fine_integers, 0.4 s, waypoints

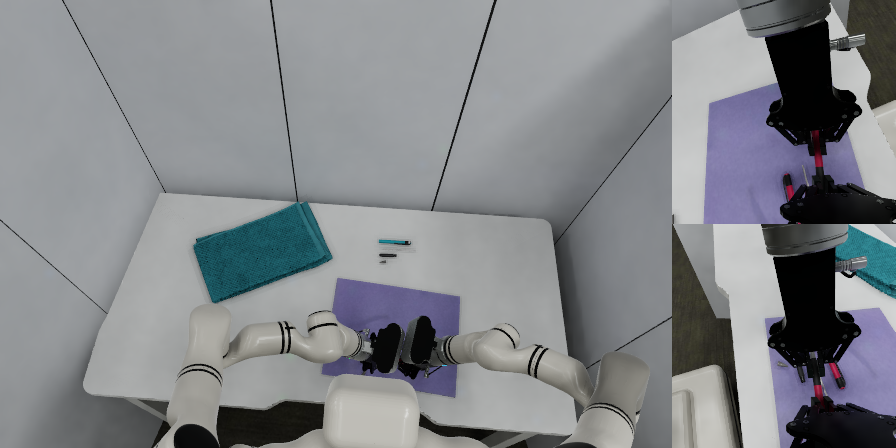R 288 -81 64, 12 48 -87, 97 -22 2, 9. L 296 -38 68, 16 -39 -91, -94 22 -26, 9. Camera -44 44 1316, 48 3 -87, 5 -100 -1
28791,-8142,6448,-21608,-17318,-5903,923,29633,-3771,6839,17829,-23606,6347,926

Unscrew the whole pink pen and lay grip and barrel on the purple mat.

29237,-8320,6386,-19065,-20657,-7084,0,29040,-3819,6820,20683,-20577,4740,0
